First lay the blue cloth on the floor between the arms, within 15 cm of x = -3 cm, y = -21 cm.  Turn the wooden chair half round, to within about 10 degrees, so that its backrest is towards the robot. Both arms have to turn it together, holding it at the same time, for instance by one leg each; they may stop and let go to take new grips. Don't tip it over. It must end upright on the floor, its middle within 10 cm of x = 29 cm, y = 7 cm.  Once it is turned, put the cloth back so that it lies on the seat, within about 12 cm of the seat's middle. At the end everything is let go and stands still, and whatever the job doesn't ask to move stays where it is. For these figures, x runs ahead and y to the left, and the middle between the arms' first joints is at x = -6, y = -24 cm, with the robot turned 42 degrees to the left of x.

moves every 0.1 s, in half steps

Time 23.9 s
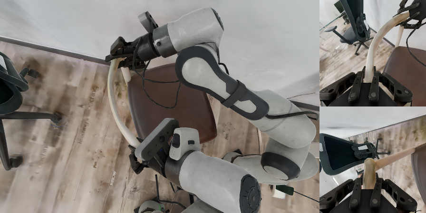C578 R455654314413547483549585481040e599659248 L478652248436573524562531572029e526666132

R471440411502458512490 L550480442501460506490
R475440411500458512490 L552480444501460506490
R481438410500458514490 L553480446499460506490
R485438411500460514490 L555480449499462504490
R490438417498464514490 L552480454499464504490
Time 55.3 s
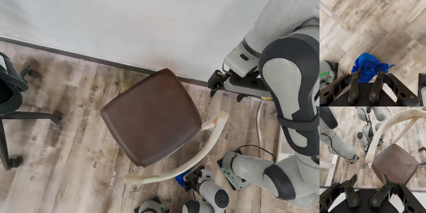C578 R551660287486592464402491516087e605653228 L540799200477597509582514555052e525709081

L452328473501520496490
L443330472501526496490
L433332471503532495490
L425334471505538495490
L415340470507544493490
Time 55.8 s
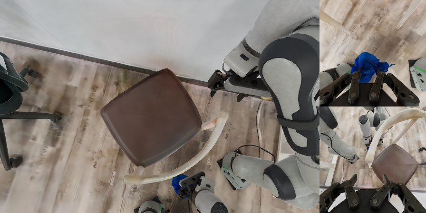C578 R551660287486592464402491516087e605653228 L531767196484598508591512539052e509703076

L410344467507548493490e392546451
L401356462507554491490e387540458
L399364456505558491490
L394372455503564492490
L391374457503566493490
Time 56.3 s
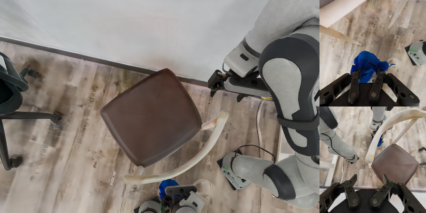C578 R551660287486592464402491516087e605653228 L515742191493599512599506508052e494704071

L386372468507568495490
L381372475510566497490e396506497
L377378488516564496490e395508499
L374384498519562493490
L371394513527560488490
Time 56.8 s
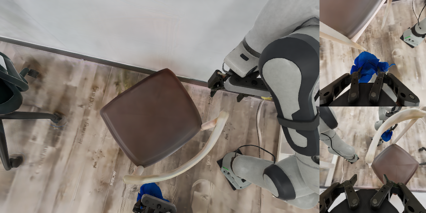C578 R551660287486592464402491516087e605653228 L488717190504598520593503464052e477704071

L366402524530558485490
L364414540535552479490
L366420554541548474490e396514519
L374426577541546466490e390500532
L380428592539544462490
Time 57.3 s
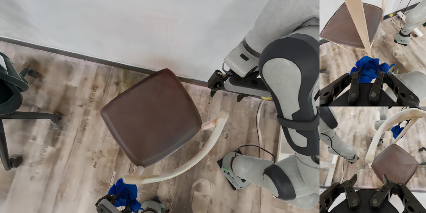C578 R551660287486592464402491516087e605653228 L460703198530588536578500437052e460705075

L405428621533540461490
L426426646527538462490
L472428670518534469490
L512430682511530476490
L557434682506522483490
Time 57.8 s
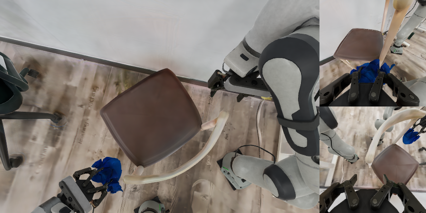C578 R551660287486592464402491516087e605653228 L447694220555572542564495423052e438700088

L584438674503516490490
L600446661501510496490e476398625
L609454652
L613468647
L614478647
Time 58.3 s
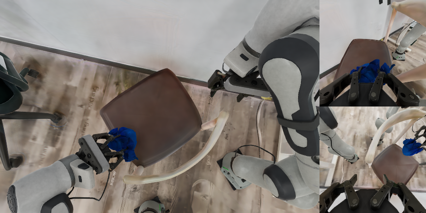C578 R551660287486592464402491516087e605653228 L464688253560569539558495419052e430682113

L614502645
L614522643
L598548617497500494490
L582568591497500494490
L556564554499502492490
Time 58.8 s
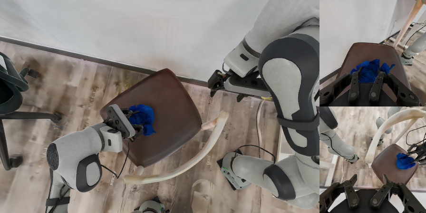C578 R551660287486592464402491516087e605653228 L479698277559571538559494420052e433672131

L542558524501502492490
L531530506503504492536
L528506496505504491536
L527492494505504493536
L529490492503504493530
